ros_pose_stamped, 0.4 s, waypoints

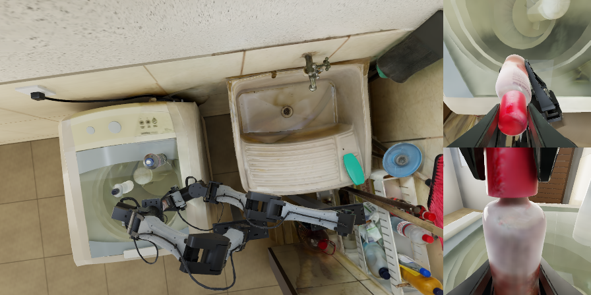R 130 491 128, -30 95 -3, 95 30 3, 38. L 129 489 215, -1 -2 -100, 100 -4 -1, 27. Camera 287 228 1379, 4 -1 -100, -14 -99 0
right_pose: {position: {x: 0.1303, y: 0.4910, z: 0.1283}, orientation: {x: -0.417, y: -0.585, z: -0.420, w: 0.554}}
right_gripper: {position: 0.0381}
left_pose: {position: {x: 0.1290, y: 0.4885, z: 0.2147}, orientation: {x: 0.720, y: 0.694, z: -0.011, w: 0.007}}
left_gripper: {position: 0.0271}

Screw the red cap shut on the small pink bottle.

right_pose: {position: {x: 0.1296, y: 0.4912, z: 0.1280}, orientation: {x: -0.413, y: -0.589, z: -0.422, w: 0.552}}
right_gripper: {position: 0.0000}
left_pose: {position: {x: 0.1293, y: 0.4888, z: 0.2112}, orientation: {x: 0.832, y: 0.555, z: -0.009, w: 0.009}}
left_gripper: {position: 0.0000}
